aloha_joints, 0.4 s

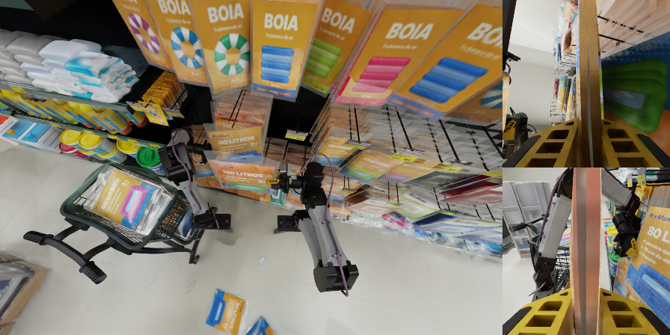R joints 5 36 27 -7 -77 -12, 150 -53 1114, 13 99 -7, 99 -13 -6, 16. L joints 19 120 88 -85 59 -71, 348 201 977, 6 -89 -46, 97 16 -18, 12. Camera -90 7 1731, 43 2 -90, 3 -100 -1
[0.330, 2.094, 1.534, -1.482, 1.028, -1.235, 0.13, 0.094, 0.634, 0.470, -0.120, -1.340, -0.211, 0.17]

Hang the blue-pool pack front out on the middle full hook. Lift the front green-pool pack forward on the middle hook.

[0.303, 2.199, 1.707, -1.541, 1.000, -1.225, 0.00, 0.094, 0.634, 0.470, -0.120, -1.340, -0.211, 0.01]
